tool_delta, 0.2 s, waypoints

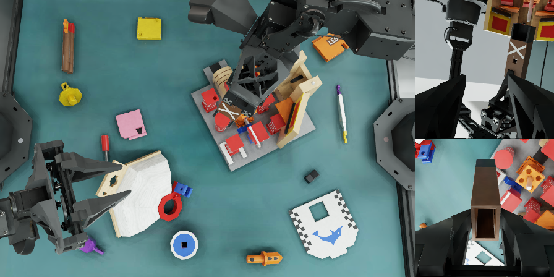R 72 543 192, -24 96 -13, 49 24 84, 23. L -123 550 49, 85 45 26, -36 16 92, 37. Camera 784, 3 98 21, 100 -3 0

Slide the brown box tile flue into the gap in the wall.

R485539486488496524477 L505502500500501500501
